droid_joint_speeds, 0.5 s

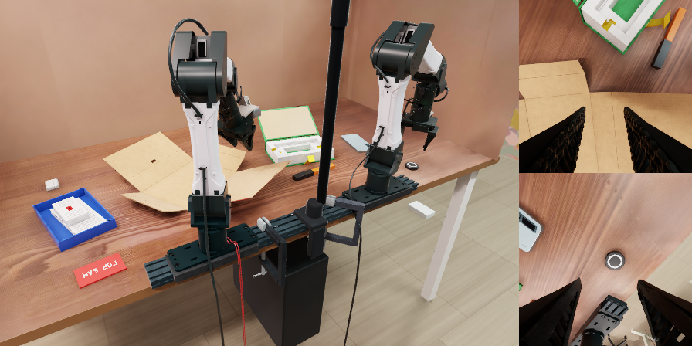R joints -71 81 53 -58 -2 -12, 81 -472 85, 4 -5 -100, -86 -51 -1, 69. L joints -32 92 65 -46 13 32, 278 38 116, 14 -36 -92, -91 -42 3, 50. Camera -592 453 565, 76 -42 -49, -48 -88 0

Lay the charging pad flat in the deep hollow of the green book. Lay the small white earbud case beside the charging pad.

[-0.03, 0.05, -0.10, 0.19, 0.00, -0.04, 0.20, 0.40, -0.05, -0.08, 0.01, 0.06, 0.13, 0.40]
